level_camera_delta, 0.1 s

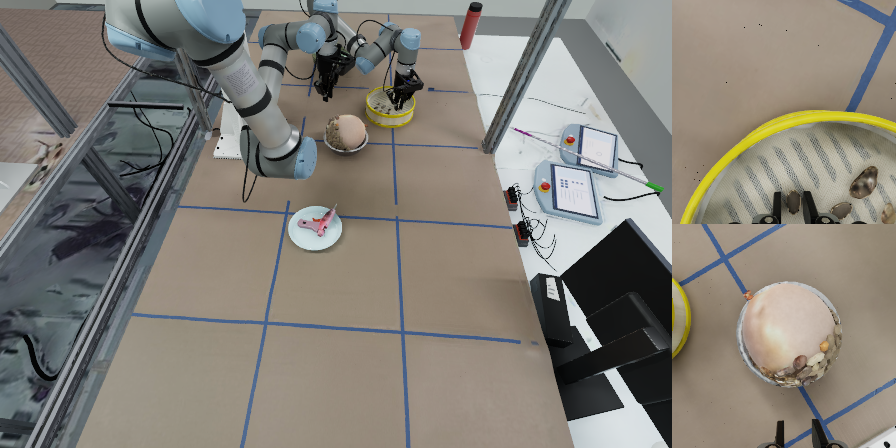R -32 784 1151, 0 100 0, -56 0 -83, 27. L 280 951 1319, 0 100 0, -94 0 -35, 22. Camera 995, 0 82 58, 100 0 0

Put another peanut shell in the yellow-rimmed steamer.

R500500500500500500501 L500500500500500500498
